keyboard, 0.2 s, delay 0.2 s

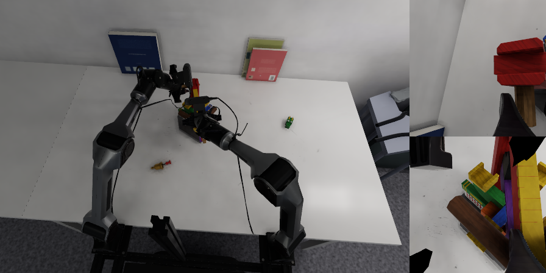R -4 782 555, -12 71 70, 99 0 17, 24. L -65 752 684, 44 74 51, 14 51 -85, 35. Camera 948, 2 86 51, 100 -2 0

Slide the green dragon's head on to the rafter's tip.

R> d4 r13 s12 x1 L> a7 r14 s11
